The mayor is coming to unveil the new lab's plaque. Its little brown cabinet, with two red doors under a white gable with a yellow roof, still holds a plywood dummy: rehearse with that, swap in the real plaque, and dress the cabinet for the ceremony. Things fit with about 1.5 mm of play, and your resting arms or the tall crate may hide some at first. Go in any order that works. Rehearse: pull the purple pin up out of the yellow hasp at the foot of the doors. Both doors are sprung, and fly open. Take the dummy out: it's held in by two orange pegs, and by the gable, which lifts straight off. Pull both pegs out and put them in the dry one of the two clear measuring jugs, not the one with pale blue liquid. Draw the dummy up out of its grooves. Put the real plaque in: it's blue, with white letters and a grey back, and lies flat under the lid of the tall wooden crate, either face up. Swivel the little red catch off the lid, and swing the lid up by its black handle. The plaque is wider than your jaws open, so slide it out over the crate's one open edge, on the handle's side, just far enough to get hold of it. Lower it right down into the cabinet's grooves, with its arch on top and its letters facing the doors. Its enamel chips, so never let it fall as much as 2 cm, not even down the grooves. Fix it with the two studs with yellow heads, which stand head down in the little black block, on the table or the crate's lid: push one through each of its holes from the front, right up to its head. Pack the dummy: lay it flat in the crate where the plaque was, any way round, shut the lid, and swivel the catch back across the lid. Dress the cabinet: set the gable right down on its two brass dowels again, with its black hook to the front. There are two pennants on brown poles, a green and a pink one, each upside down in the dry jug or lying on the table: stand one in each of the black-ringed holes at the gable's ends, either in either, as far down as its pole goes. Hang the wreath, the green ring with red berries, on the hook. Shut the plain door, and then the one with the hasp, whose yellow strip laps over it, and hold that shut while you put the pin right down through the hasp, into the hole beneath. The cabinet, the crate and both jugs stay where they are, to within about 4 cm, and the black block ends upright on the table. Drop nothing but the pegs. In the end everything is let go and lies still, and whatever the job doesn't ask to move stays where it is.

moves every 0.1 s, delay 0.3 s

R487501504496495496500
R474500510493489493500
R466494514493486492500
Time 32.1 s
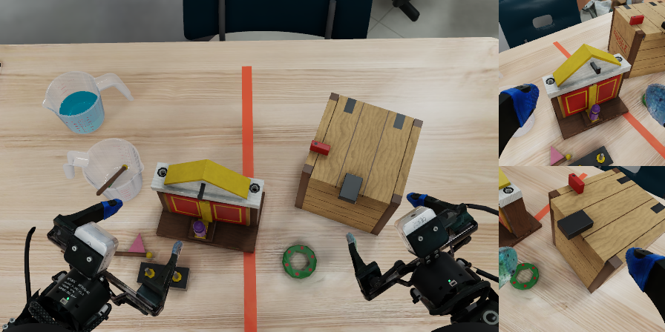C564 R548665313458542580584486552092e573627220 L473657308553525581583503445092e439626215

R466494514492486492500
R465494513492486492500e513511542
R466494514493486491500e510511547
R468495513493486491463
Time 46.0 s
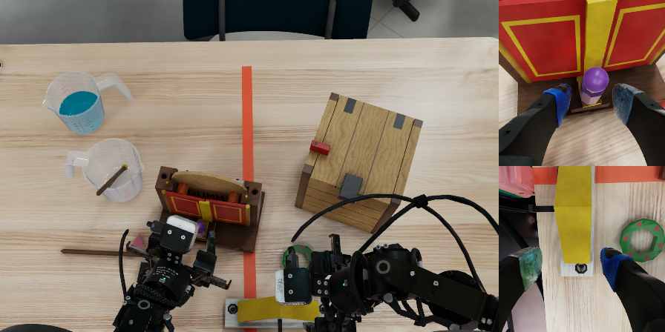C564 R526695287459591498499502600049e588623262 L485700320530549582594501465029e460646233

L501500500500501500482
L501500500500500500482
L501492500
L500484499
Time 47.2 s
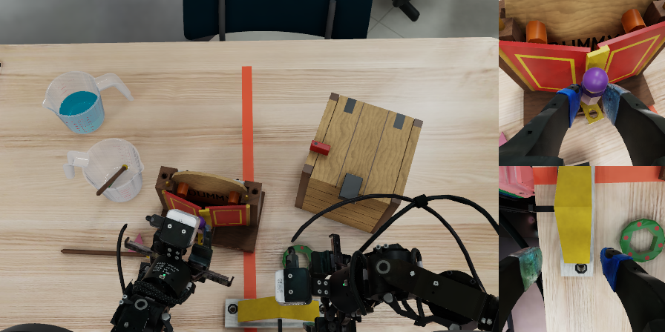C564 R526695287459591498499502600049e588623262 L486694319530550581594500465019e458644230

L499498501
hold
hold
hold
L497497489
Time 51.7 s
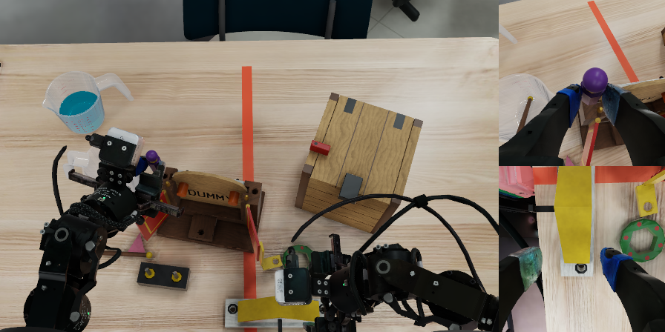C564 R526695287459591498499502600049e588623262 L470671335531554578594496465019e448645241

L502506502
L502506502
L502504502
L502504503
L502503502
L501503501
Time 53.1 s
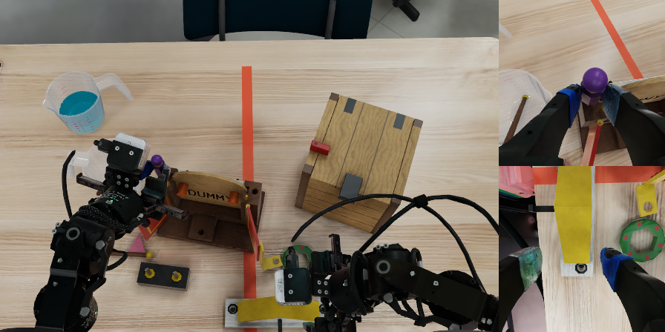C564 R526695287459591498499502600049e588623262 L471677336531555578594496465019e449646242

L500505500
L500506501
L500505500
L499503500
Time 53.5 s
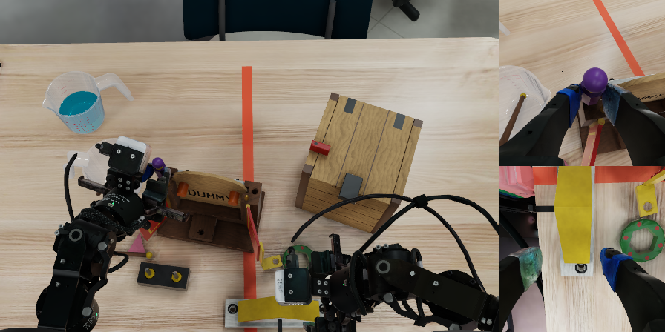C564 R526695287459591498499502600049e588623262 L471679336531555578594496465019e449646242

L500500500
hold
hold
hold
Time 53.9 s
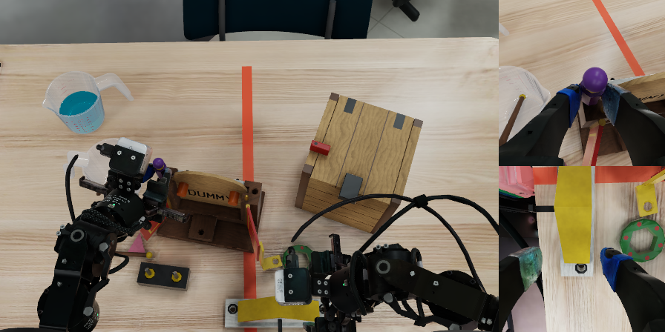C564 R526695287459591498499502600049e588623262 L471680337532554578594496465019e450646243

R502493505501507500500 L500500500500500500514
R505486511503515501500 L500500500500500500514
R506482513504518502500 L496493490501500500511
R506482510503518502500 L493486479
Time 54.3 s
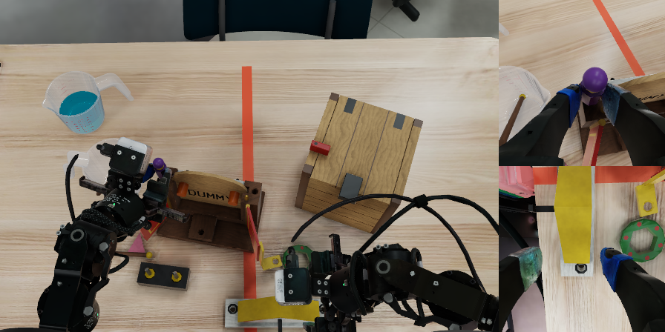C564 R526695287459591499501502600049e588623262 L471680337532554578594496465019e449646242

R505481510503518502500 L494490472503502506500
R505480510503518502500 L495497472506501513500
R504480511502518502460 L502503477507501515500
R503480511502518502460 L504505482507502515500
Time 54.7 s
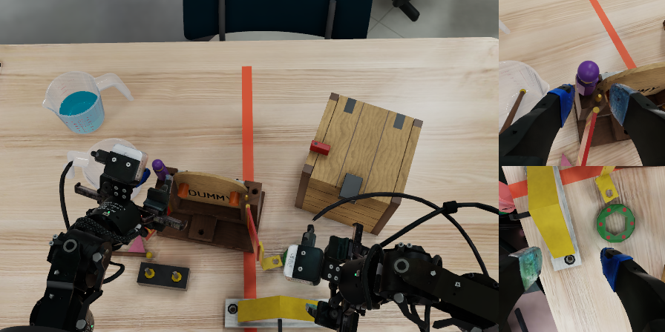C564 R528688293459590514526497597049e591619259 L470677332531553579594498465031e449644238

R503481512502518502465 L505504487508502515500
R503482511502518502484 L505504489508502515500
R503483513502518502500 L507504491508502515492
R501484513502518502500 L506505493508502515492
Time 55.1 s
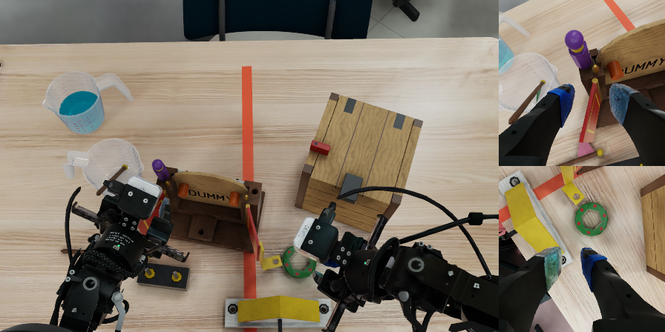C564 R530680298462588528551495586008e593616257 L470677324520551584590523464031e448641229

R501485515502518502500 L506506493507502515495
R498486515502517503500 L505506494507502515500
R498487517502518503500 L506506495507502515500
R498488518502518503500e488521502 L505507495507502515500
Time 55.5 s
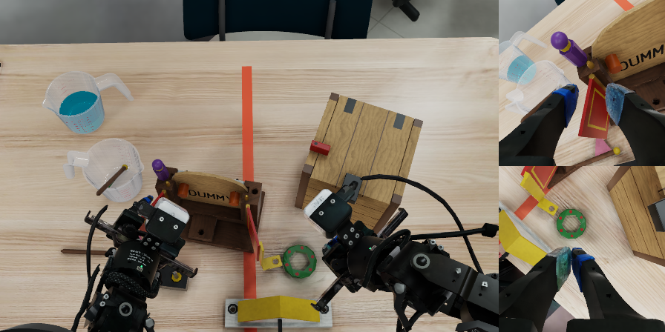C564 R532673304470587539572494569000e593616257 L472678322511544589581548466024e449640226

R498490520502518503500e485524503 L505507496508502515500
R497492519502518504500 L505507498508502516500
R498495520501518503500 L506507500508502515500
R500496523502519502500 L506507501508502515500
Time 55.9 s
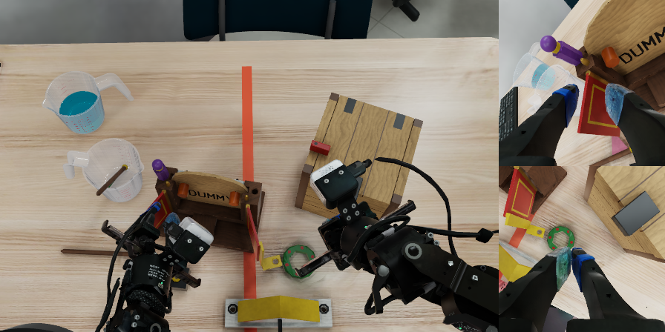C564 R532668311479585548588494548000e589622259 L473680320503536593566569471024e452641226

R499499524502519502500e470529507 L505508503507502516500
R497502523500519502500e461535502 L505508504507502516500
R497504521500518503500 L506509509508502515500
R497506518500515503500 L506510511506501512500
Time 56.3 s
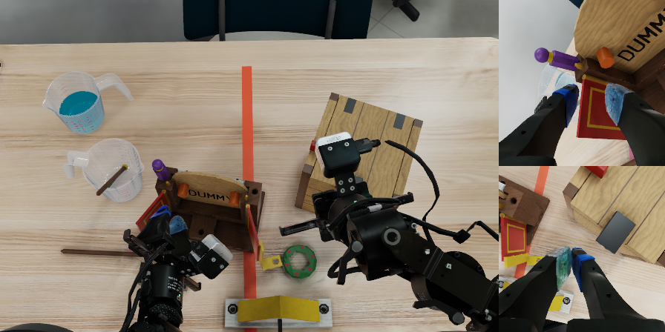C564 R531665320490583555597496523000e582630263 L476682321499525597547586478024e455643228

R499506515499512502500 L504509511505501509500
R498505512499510502500 L502504506503501505500
R499504510500508501500e476510500 L500502502
R498503508500507501500
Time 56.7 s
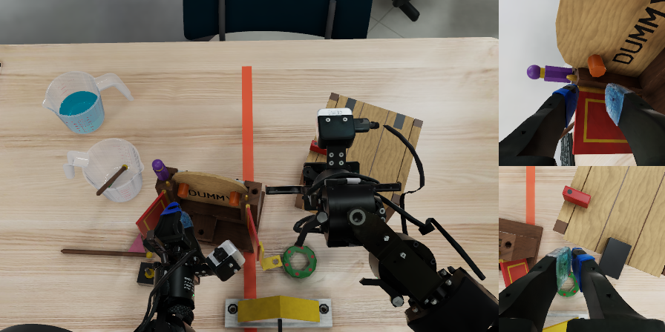C564 R530666328501582557600498501000e568640264 L478685324497515599528595486024e458646233

R498505505499505501500
R499505506499505501500
R499503508500506501500e476507498
R499502508500506501500e472508496
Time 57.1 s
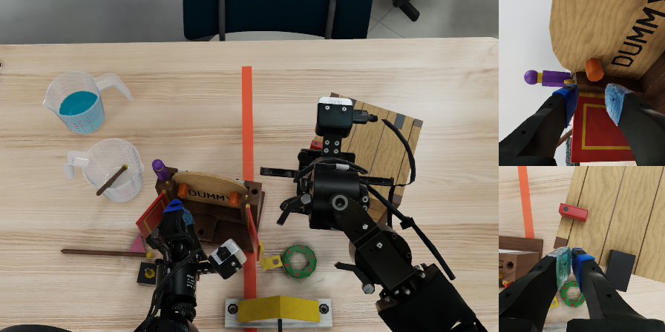C564 R530667332506582557600500491000e560643265 L478686325497514599525596487024e459646235

R497504502499503501500
R499504500
R499503499
R498502499
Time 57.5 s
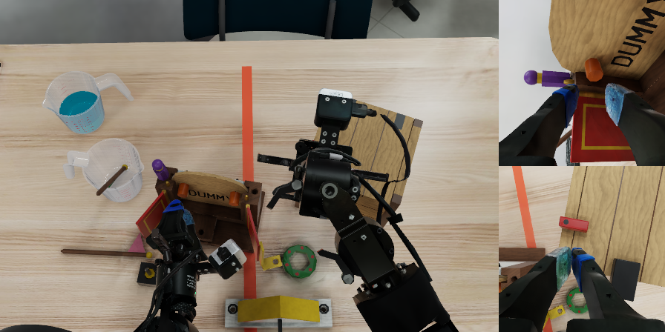C564 R530667336509581557599501483000e554645265 L478686325497514599525596487024e459646235

R498501499
R498502499
hold
hold
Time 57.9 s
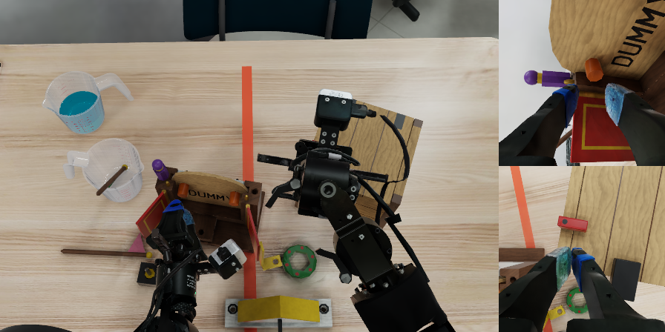C564 R530668336510582557598500483000e553645264 L478686325497514599525596487024e459646235

hold
hold
L501501505
L502501509
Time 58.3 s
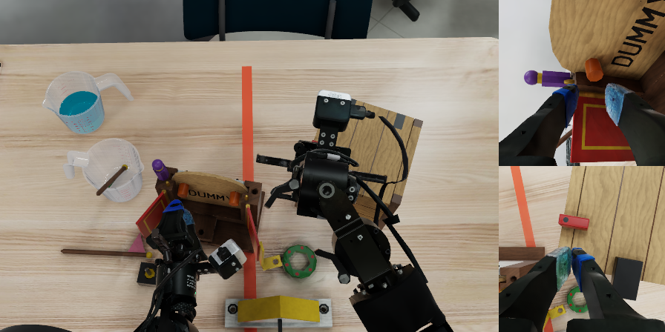C564 R530668335510582556598500483000e553645264 L478686325497514599525596487024e459646235

L503501510
L502501506
L502502504500500500500
L502502505
L502501507
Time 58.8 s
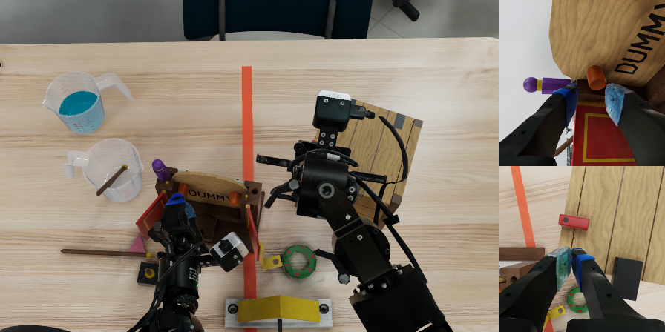C564 R530668335510582557598500483000e553645264 L478686328497513599525596488024e460647237

L502500508
L502501506
L501502502
Le496500504
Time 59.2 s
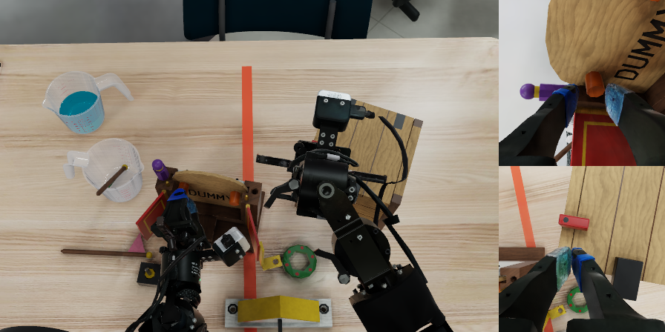C564 R530668335510582557598500483000e553645264 L479686330496513599525596489024e461648239

L501501500499499499486e496500503
L500500500500500500486
L499500500500500500492
L498500500500500500495
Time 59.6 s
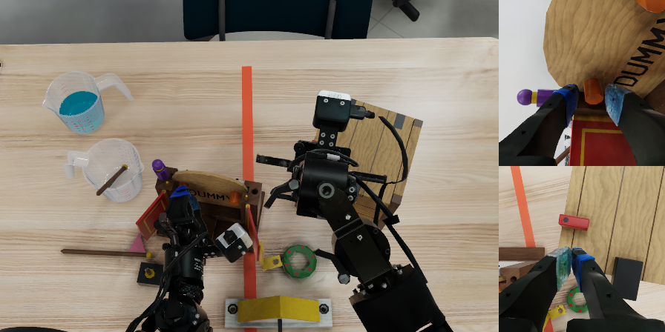C564 R530668335510582557598500483000e553645264 L480686331496513599526596488021e461648241

L499500500500500500495
L499500500500500500495
L499500500500499500504
hold
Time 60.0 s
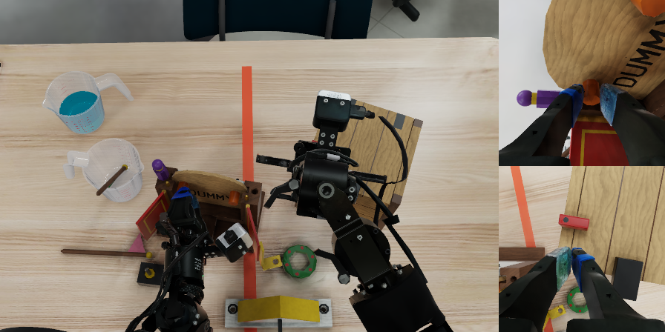C564 R530668335510582557598500483000e553645264 L480686331497513599526596488015e461648241

hold
hold
hold
L499500497
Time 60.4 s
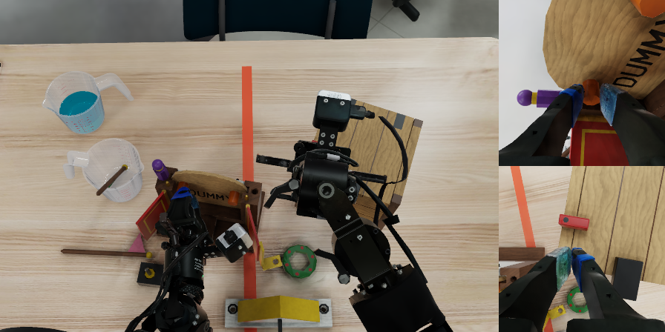C564 R530668335510582557598500483000e553645264 L480686331497513599526596488015e461648241

L499500494
L498500492
L498501492
L498501491
L498500491
L498500491
